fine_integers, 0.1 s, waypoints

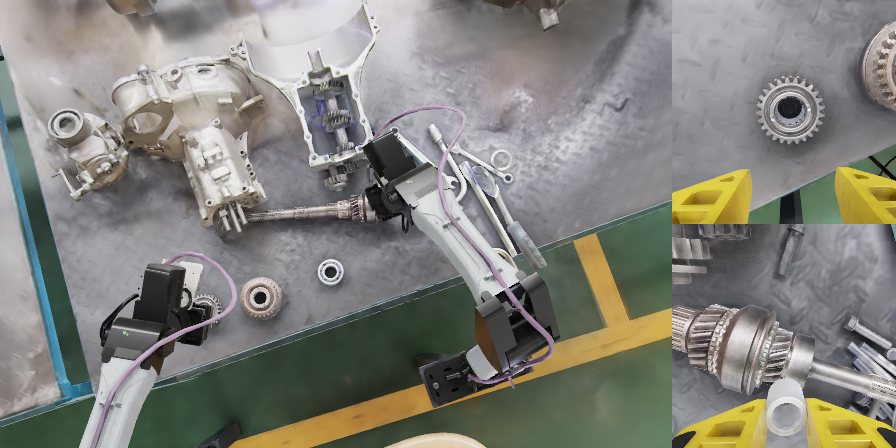R 359 -252 114, 21 0 -98, 3 -100 1, 19. L 272 166 135, 19 -10 -98, -46 -89 0, 42. Camera 130 -64 1187, 20 -7 -98, -33 -94 0
35925,-25156,11359,31179,516,3353,1856,27216,16596,13541,29857,-7335,3281,4193

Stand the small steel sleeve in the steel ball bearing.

33890,-21137,11428,31337,2821,3976,492,27215,16602,13516,29723,-7413,3333,4170
